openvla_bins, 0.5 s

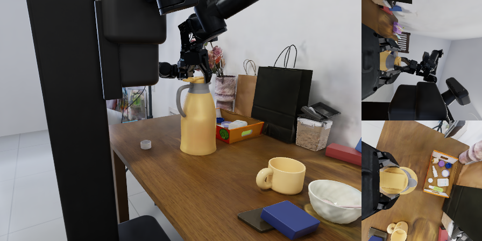R 74 -159 985, 16 88 44, 73 19 -65, 75. L 53 -259 1136, 24 7 -97, -97 -4 -25, 58. Camera 429, 0 -96 -29

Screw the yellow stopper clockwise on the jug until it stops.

127 124 125 128 129 129 230 128 128 128 128 128 128 139
